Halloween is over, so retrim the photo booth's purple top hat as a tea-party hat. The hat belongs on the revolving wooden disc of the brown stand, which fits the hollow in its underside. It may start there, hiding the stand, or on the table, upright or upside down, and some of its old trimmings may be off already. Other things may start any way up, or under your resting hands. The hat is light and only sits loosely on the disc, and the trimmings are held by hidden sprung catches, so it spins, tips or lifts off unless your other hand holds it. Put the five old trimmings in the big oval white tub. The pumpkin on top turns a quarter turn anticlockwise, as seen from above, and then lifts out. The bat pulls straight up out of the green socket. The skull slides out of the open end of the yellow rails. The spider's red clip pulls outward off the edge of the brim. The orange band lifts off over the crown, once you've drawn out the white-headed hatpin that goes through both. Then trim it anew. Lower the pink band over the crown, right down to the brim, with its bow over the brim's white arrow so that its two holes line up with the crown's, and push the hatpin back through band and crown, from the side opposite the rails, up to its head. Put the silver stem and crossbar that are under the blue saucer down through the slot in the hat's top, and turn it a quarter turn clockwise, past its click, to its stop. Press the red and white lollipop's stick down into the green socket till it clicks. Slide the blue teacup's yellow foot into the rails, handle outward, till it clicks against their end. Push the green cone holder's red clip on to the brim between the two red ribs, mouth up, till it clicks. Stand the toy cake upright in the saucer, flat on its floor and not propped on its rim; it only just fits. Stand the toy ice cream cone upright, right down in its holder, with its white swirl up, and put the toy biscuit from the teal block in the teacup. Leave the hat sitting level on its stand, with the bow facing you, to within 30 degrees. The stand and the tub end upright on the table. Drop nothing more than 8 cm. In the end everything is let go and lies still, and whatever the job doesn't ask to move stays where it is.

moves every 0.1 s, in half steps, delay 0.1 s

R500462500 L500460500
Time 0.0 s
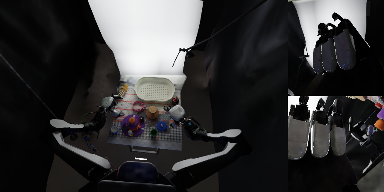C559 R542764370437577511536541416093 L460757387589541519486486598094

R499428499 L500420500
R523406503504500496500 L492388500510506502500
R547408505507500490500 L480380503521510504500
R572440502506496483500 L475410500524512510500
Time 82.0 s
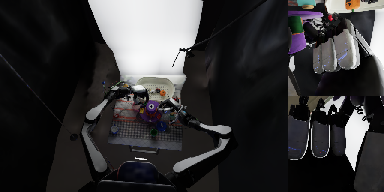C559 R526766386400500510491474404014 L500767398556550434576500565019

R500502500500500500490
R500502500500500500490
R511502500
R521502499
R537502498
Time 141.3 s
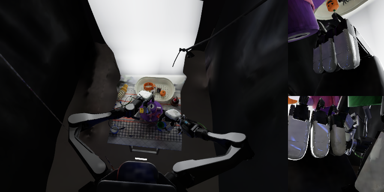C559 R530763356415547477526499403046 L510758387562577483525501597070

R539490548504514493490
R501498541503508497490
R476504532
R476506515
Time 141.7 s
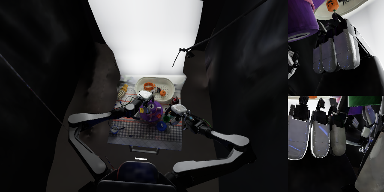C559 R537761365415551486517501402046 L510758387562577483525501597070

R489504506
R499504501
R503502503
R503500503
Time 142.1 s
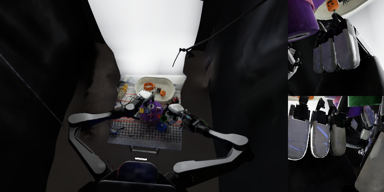C559 R534762365415550484518500402046 L510758387562577483525501597070

R503502503
R503502503
R503502503
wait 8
R501500504501498501490
R501500507
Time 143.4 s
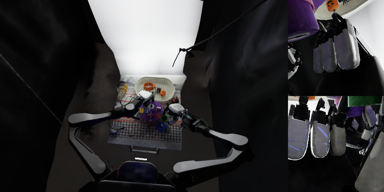C559 R534762366415550485518500402046 L510758387562577483525501597070

R503500511504498501490
R501502510503498503490
R500502506
hold
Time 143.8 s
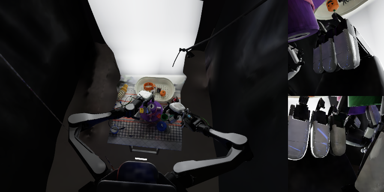C559 R535762368414549485518502402046 L510758387562577483525501597070

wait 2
R497502497
R496504496
R497502497
hold
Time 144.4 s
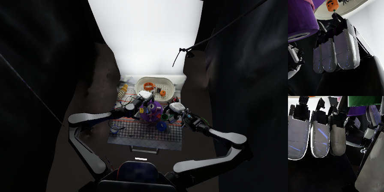C559 R535762368414549485519502402046 L510758387562577483525501597070

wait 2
R496500499
R494500500
R490500504
R484500507
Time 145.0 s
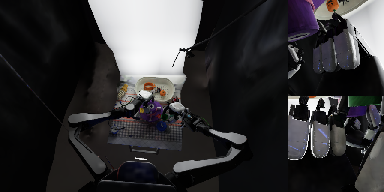C559 R535763368414550485518502402046 L510758387562577483525501597070

R482500510
R481500513
R479498515
R477500517 L501500499
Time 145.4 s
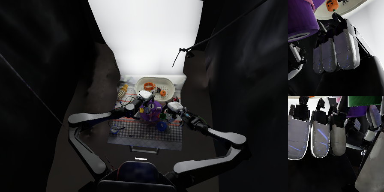C559 R532763370414550485519502402046 L510758387562577484525500597070

R483500511
R483500508 L504500496
R486500508 L506500494
R484500510 L507500493
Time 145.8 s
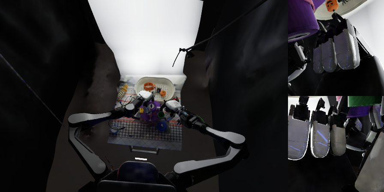C559 R529762372414549485519503402046 L510758387562577484525500597070

R486500508 L506500494
R491500506 L506500494
R491500503 L504500496
R497500497 L501500499
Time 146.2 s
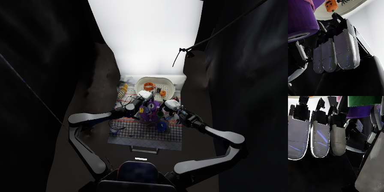C559 R528762373414550485518502402046 L510758387562577485524500597070

R501500493 L499500501
R500500494
hold
hold
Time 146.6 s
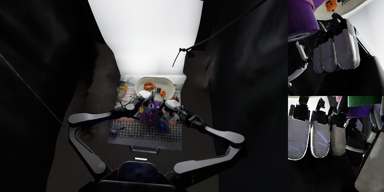C559 R528762373414549485519502402046 L510758387562577484525500597070

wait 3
R500500500500500500527
R500500500500500500527 L499500499
R527486505500500500523
R552470510500500500513
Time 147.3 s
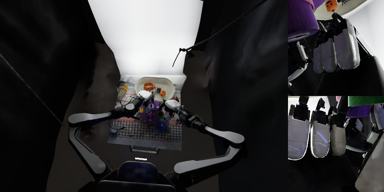C559 R528762372413547484519502402055 L510758387562577484525500597070

R552454527511502500509
R539442543520504503507
R490428552530506513513 L499500501500500500528
R457420562538510516513 L500500500500500500528
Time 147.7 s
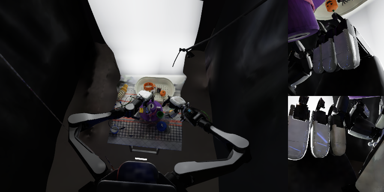C559 R535753377412546489518510402063 L510758387562577484525500597070

R438414569537520523518 L483480505500500500523
R433414566534524523515 L467460510500500500513
R447430569521538516520 L450444515501496499509
R461446572513550510516 L443442516501494496507
